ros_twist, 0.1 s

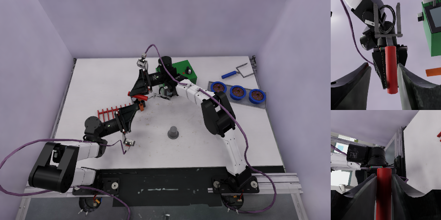R 351 144 217, -25 96 -8, 37 2 -93, 20. L 280 126 205, 37 -93 6, 33 7 -94, 42. Camera -168 3 941, 51 0 -86, -1 -100 0

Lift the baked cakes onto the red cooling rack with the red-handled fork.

right_twist: {linear: {x: 0.000, y: 0.000, z: 0.000}, angular: {x: 0.00, y: 0.00, z: 0.00}}
right_gripper: {position: 0.000}
left_twist: {linear: {x: 0.004, y: 0.000, z: -0.006}, angular: {x: -0.01, y: -0.04, z: 0.00}}
left_gripper: {position: 0.042}
